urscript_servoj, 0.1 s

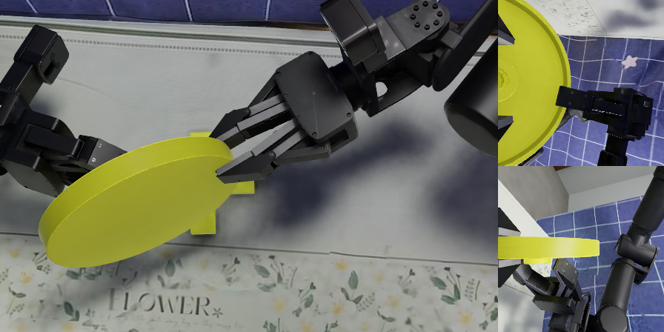R joints -42 -36 62 -94 -42 7 68, 324 46 225, -46 86 -20, 89 44 -13, 21. L joints -44 50 -59 -78 89 80 -67, 304 134 204, -32 -95 6, 14 2 99, 69. Camera 155 26 840, 25 0 -97, -1 -100 0
servoj([-0.7394, -0.6229, 1.0761, -1.6343, -0.7344, 0.1209, 1.1923]) # right
rq_move(204) # right
servoj([-0.7646, 0.8810, -1.0333, -1.3589, 1.5586, 1.3961, -1.1648]) # left
rq_move(89) # left

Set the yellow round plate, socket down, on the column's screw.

rq_move(255) # right
servoj([-0.7842, 0.8853, -1.0535, -1.3425, 1.4877, 1.3942, -1.2525]) # left
rq_move(88) # left
